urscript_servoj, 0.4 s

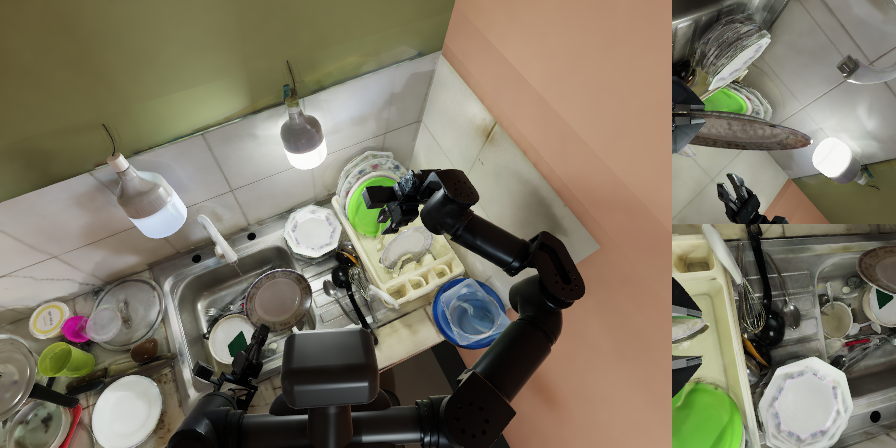R joints -89 -51 78 -104 -20 41 82, 480 -166 297, -4 35 -94, 98 20 3, 29. L joints 60 34 -9 -128 66 -26 -30, 243 187 160, 88 -44 18, -41 -51 76, 4. Camera 15 -22 1194, 47 -1 -88, -5 -100 -2
servoj([-1.5517, -0.8865, 1.3661, -1.8163, -0.3518, 0.7226, 1.4386]) # right
rq_move(185) # right
servoj([1.0550, 0.5864, -0.1534, -2.2371, 1.1502, -0.4514, -0.5204]) # left
rq_move(246) # left

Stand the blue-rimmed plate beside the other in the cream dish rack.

servoj([-1.5335, -0.7974, 1.2953, -1.7663, -0.5049, 0.8327, 1.4514]) # right
rq_move(172) # right
servoj([0.8474, 0.5111, -0.2430, -2.2042, 0.9840, -0.3662, -0.4538]) # left
rq_move(255) # left
